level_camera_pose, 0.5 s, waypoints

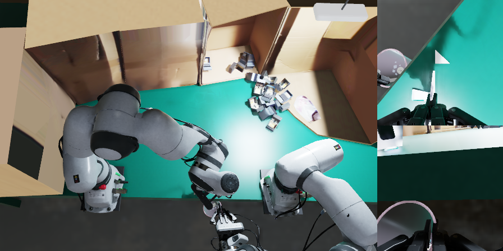R 173 1392 200, -12 36 93, 99 9 9, 7. L 108 1262 275, -13 97 19, -62 -23 75, 3. Camera 1284, 1 91 42, 100 -1 0
R543848300488536593599509509007 L527815319487597519438477575003

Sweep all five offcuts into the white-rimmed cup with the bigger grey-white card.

R546848300491537593599510506000 L530816314489597519450478583000
